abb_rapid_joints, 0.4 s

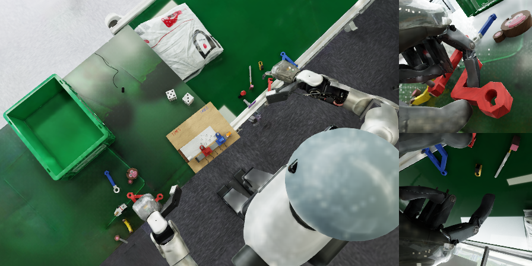R joints 3 -44 12 -110 38 19 17, 349 -343 129, 18 17 -97, 98 -1 18, 55, tips 96 90 104, 39 161 136, 15 103 70, -4 109 76, -20 105 68. L joints 4 26 -5 -101 -67 -33 8, 321 371 47, 0 9 -100, -100 -5 0, 12, tips 91 -112 95, 40 -132 129, 15 -101 70, -3 -112 70, -17 -107 70. Camera 246 168 1236, 14 -12 -98, -68 -73 -1
T_ROB_R: MoveAbsJ [2.9,-44.0,11.5,-110.5,37.6,18.9,16.9], vmax, fine, tool0;
T_ROB_R: g_MoveTo 54.9;
T_ROB_R: Set_thumb [95.7,89.7,104.3];
T_ROB_R: Set_index [39.5,160.7,136.3];
T_ROB_R: Set_middle [14.9,103.5,69.9];
T_ROB_R: Set_ring [-3.6,109.0,76.3];
T_ROB_R: Set_little [-19.6,104.7,68.3];
T_ROB_L: MoveAbsJ [4.0,25.7,-5.1,-100.6,-66.7,-32.8,7.6], vmax, fine, tool0;
T_ROB_L: g_MoveTo 12.0;
T_ROB_L: Set_thumb [91.0,-111.6,94.8];
T_ROB_L: Set_index [39.8,-131.7,129.1];
T_ROB_L: Set_middle [15.2,-101.5,69.9];
T_ROB_L: Set_ring [-2.7,-111.9,70.1];
T_ROB_L: Set_little [-17.1,-106.9,70.0];

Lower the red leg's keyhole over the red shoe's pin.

T_ROB_R: g_MoveTo 58.6;
T_ROB_R: Set_thumb [95.5,90.4,104.4];
T_ROB_R: Set_index [39.5,160.3,136.3];
T_ROB_L: MoveAbsJ [-0.3,25.0,-9.4,-111.3,-65.5,-45.3,8.8], vmax, fine, tool0;
T_ROB_L: g_MoveTo 0.0;
T_ROB_L: Set_thumb [91.2,-111.2,94.9];
T_ROB_L: Set_index [39.8,-132.1,129.3];
T_ROB_L: Set_middle [15.2,-101.5,70.0];
